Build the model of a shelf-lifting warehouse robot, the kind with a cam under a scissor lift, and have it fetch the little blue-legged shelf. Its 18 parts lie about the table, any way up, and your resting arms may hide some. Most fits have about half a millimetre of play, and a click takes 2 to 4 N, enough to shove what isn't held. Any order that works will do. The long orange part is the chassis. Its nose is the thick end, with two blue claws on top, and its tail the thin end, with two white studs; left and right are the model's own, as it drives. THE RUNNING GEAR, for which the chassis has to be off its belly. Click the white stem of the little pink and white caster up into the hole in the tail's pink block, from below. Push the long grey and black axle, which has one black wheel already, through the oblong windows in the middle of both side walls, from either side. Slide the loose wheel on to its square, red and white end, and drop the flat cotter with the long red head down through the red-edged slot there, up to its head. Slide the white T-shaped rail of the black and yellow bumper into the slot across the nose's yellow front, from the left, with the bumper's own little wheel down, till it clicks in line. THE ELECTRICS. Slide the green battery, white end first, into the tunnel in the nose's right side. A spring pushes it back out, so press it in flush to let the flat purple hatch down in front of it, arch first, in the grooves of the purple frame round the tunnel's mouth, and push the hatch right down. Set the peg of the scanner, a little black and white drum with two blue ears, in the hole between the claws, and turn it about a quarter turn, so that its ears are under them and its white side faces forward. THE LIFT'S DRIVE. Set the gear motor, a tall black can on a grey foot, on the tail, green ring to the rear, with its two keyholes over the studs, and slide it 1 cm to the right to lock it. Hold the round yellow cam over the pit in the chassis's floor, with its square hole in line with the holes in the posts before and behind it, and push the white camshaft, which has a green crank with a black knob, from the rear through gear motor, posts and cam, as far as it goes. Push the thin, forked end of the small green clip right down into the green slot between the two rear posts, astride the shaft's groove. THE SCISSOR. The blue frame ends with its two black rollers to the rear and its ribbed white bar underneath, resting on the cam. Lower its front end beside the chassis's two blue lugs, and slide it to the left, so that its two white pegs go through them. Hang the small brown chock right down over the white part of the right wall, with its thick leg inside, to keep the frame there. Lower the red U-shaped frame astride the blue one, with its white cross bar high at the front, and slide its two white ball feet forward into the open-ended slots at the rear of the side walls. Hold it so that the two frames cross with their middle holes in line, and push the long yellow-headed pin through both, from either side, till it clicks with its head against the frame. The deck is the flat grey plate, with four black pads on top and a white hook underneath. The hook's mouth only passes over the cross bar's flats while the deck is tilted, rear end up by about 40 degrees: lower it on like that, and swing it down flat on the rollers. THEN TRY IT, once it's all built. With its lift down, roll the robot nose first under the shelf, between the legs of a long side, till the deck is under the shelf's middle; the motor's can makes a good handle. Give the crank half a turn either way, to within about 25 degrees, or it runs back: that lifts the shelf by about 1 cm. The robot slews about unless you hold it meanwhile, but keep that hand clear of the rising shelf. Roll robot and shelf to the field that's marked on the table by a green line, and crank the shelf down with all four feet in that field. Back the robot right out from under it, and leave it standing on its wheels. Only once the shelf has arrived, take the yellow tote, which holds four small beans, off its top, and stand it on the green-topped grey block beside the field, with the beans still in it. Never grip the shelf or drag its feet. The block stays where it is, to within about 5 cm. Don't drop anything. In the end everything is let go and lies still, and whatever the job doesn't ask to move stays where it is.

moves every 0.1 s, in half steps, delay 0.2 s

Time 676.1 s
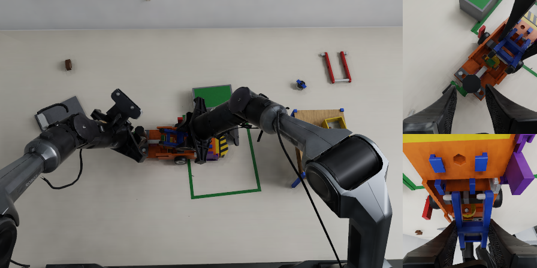C566 R485695335435576500501500400042 L460689335535587535571500430041

hold
L505510503
L509518505
L509522508
L507516507
L506512506
L506512506
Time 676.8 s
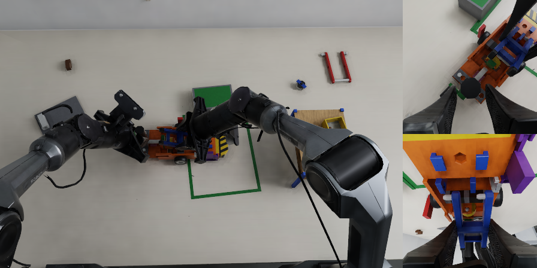C566 R485695335435576500501500400042 L461692336535587535571499430041

L506514506
L505514508
L505512508
L505510508
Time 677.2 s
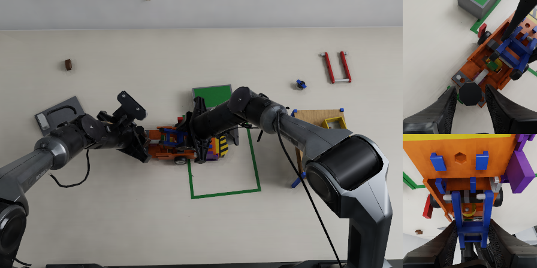C566 R485695335435576500501500400042 L462694336535587535571499430041

L504506505500498500460
L502502504500498500460
L502500501500498500475
L500500500500500500480
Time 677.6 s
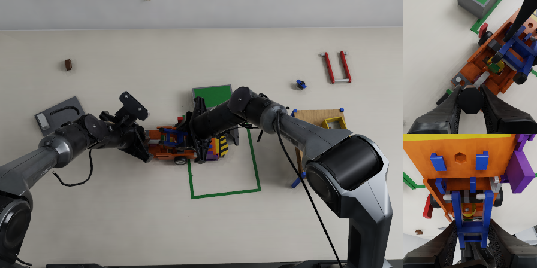C566 R485695335435576500501500400042 L462696337535587535571500430024

L500500500500500500480
L500500500500500500480
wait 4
R502506497499498497490
R504510493499498494490
R505510496
R503510495
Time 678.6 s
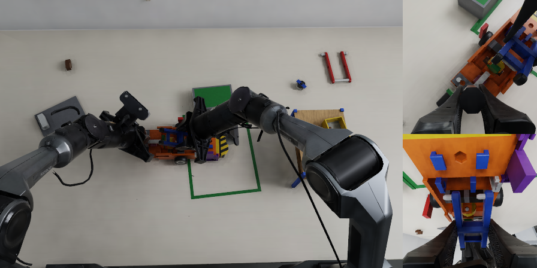C566 R486695335435576500501500400042 L462696337535587535571499430022

R500506496
R500506496
R500506496
R499506494
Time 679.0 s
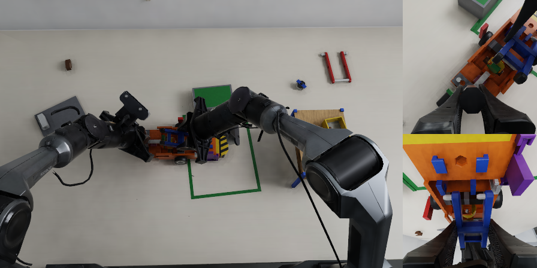C566 R486695335436577500501500400042 L462696337535587535571499430022

R499506494
R500506496
R501504498
R499504497
R499504497
R499504497
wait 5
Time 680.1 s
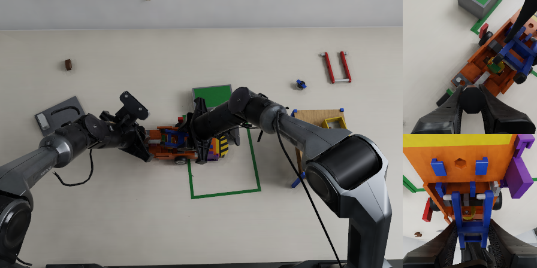C566 R486696335436577499501500400042 L462696337535587535571499430022

R501502498
R501504498
R501506498
R501508498
R501510498
R501510498
R501510498
R500510500
R500512500
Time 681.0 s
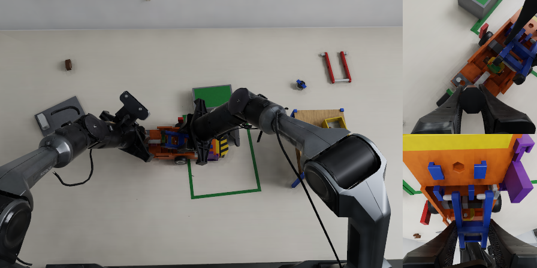C566 R486697334437577499502500400042 L462696337535587535571499430022

R500510500
R500506500
hold
hold
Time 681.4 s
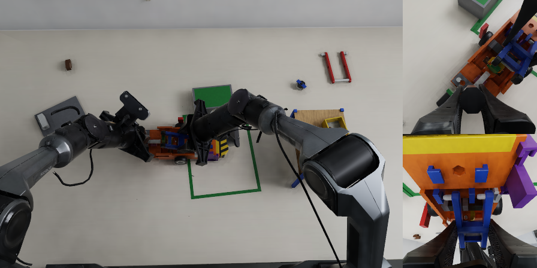C566 R486698334437577499502500400042 L462696337535587535571499430022

hold
hold
R500504500
hold
R501504503
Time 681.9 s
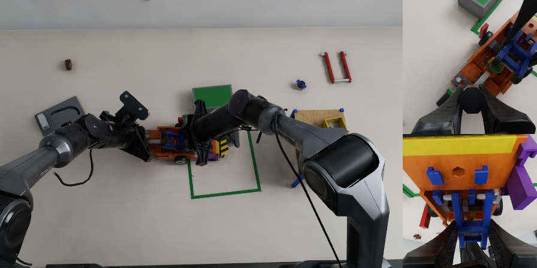C566 R486698334436577499501500400042 L462696337535587535571499430022

R500502504
R500500507
R499498509
R498496511
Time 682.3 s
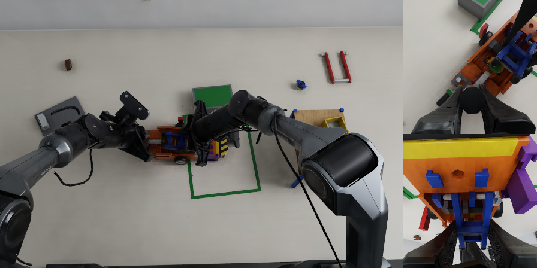C566 R486699334437577499501500400042 L462696337535587535571499430022

R500494512
R500494512
R499494513
R500496514
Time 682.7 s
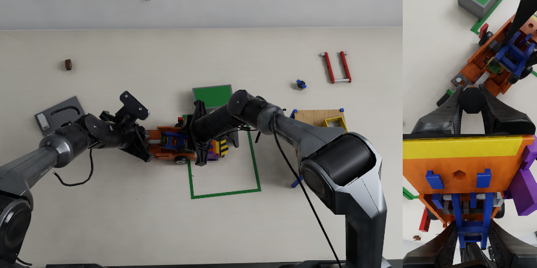C566 R486699335436577499502500400042 L462696337535587535571499430022

R503496514
R503496514
R505496515
R504496512
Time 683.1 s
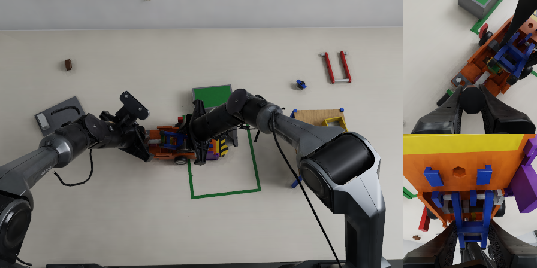C566 R485699335436577498502499400042 L462696337535587535572500430022

R504498512
R505498510
R504498509
R505498508
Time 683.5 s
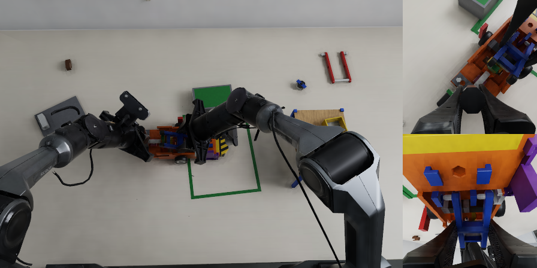C566 R485699335436577497502498400042 L462696338535587535572500430022

R503498507
R503498507
R501498506
R501498506
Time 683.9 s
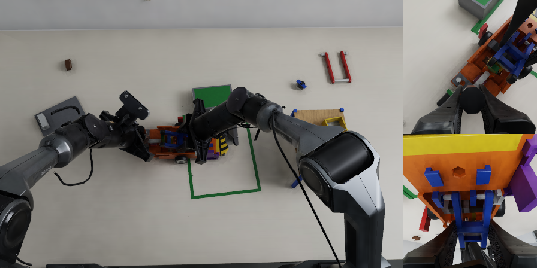C566 R486699336436577497502498400042 L462696338535587535572499430022

R501498503
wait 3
R500498500
R499498497
R500496496
R501496494
R503496492
R503494492
R501496491
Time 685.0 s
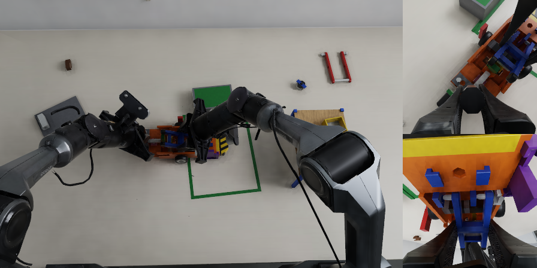C566 R486699336437577498502499400042 L462696338535587536572499431022

R498500487
R498500487
R498500487
R498500487
R499500490
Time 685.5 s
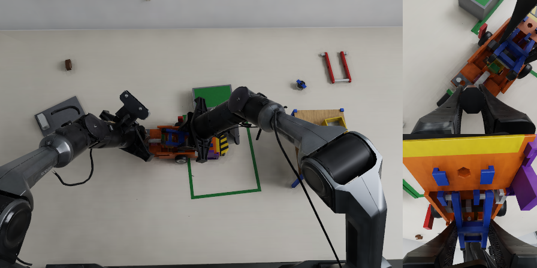C566 R486699336437577499501500400042 L463696338535587536571500430022

R498500492
R497500493
R496500495
R498500496
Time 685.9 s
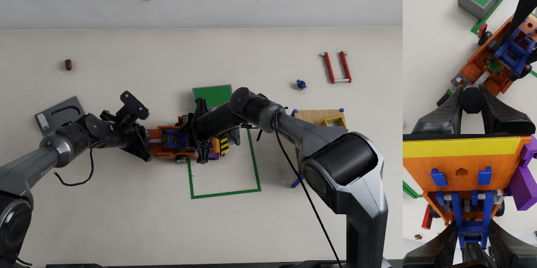C566 R487698336437577499502500400042 L463696338535587536571500430022

R498500496
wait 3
R497500501
R498500503
R499500506
R497498508
R496498510
R495498511
R497500512
R500500512
R500500512
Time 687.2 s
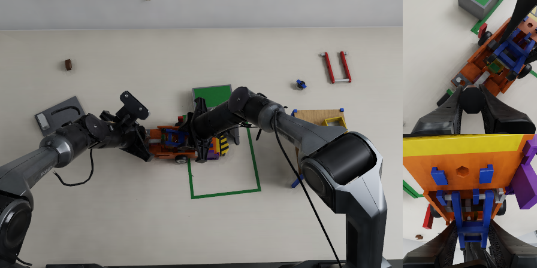C566 R486698336436577499501499400042 L462696338535587535572500430022

R501500510
R501500510
R499500509
R499500509
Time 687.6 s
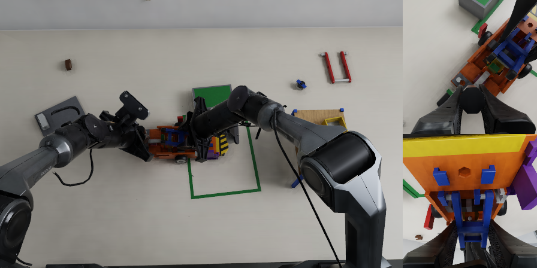C566 R486698337436577498501499400042 L462696338535587536572500430022

R500500507
R500500504
hold
hold
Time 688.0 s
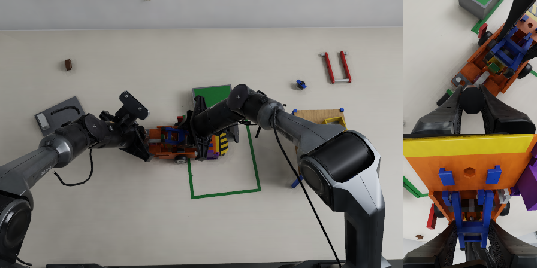C566 R486698338436577499501500400042 L462696338535587536572500430022

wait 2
R498502499500500496490
R497504501500500488490
R496506500501500484490
R496506500500500481490
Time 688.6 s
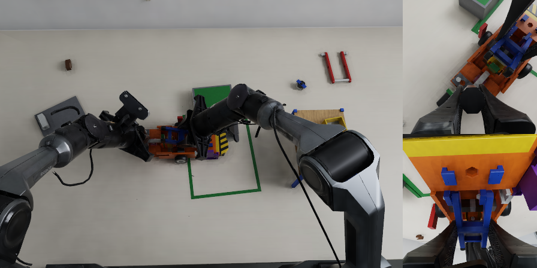C566 R486699338437578499501500400042 L462696338535587536572500430022

R496506500502500482490
R496506500502500482490
R498504499500500488490
R498502499501500494490
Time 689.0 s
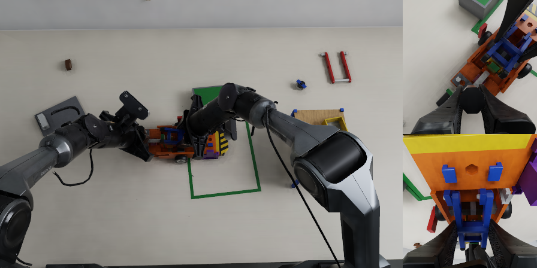C566 R486700338445584499502499400042 L462696338535587536572500430022

hold
hold
hold
R498500499500500500514
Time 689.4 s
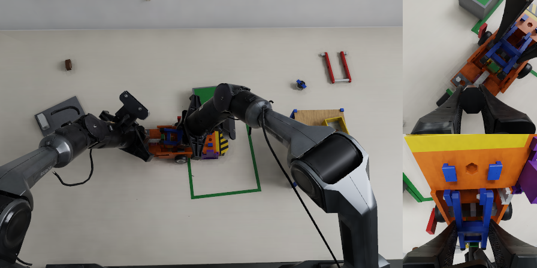C566 R486700338448586499502500400042 L462696338535587536572500430022

R498500499500500500513
R502494501500500500512
R507492500
R519476500
R526460500
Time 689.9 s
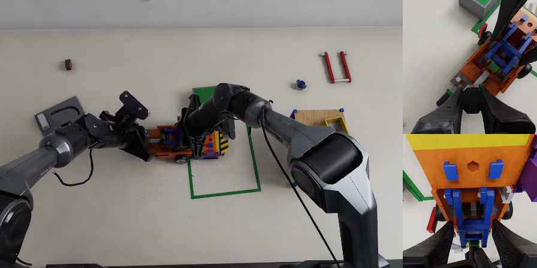C566 R485700338448586499502500400054 L462696338535587536572500430022

R536452499
R539456498
R533472497
R523490493 L500500500500500500516
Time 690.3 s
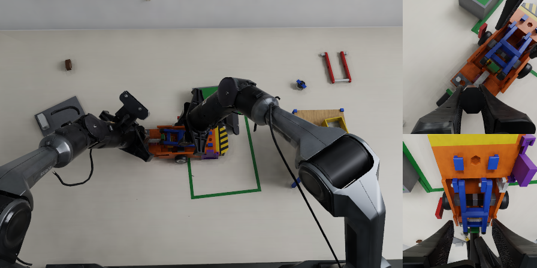C566 R488693339447585501502502400054 L462696338535587536572500430022

R514500492 L500500500500500500516
R511506493 L497494498500500500513
R511506493 L495490497
R510506495 L491482495
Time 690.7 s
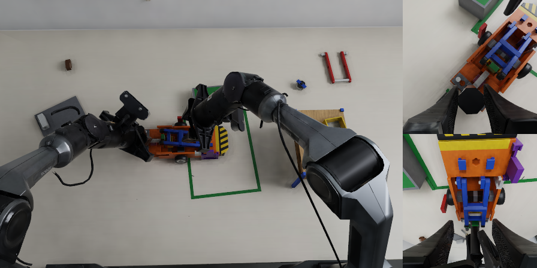C566 R490690339447585501502502400054 L462696338535587535572500430036

R510506495 L488474493
R509506496 L487472494
R507504497 L486474496
L486478496
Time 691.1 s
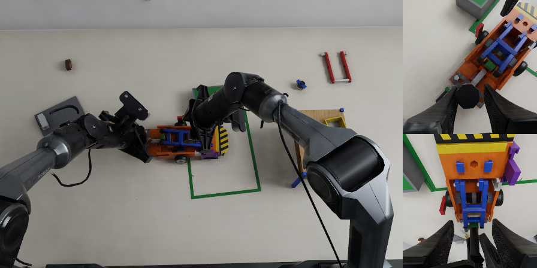C566 R490690339448585500502501400054 L462694336535587535571500429036

L486478496
L486478496
L488482497
L490488501
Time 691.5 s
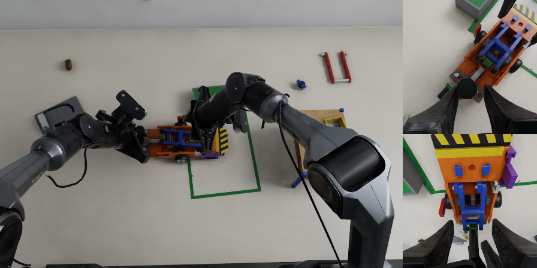C566 R491690338448586499502500400054 L461691335535587534570499429036

L492492502
L492492502
L492492502
L493492503
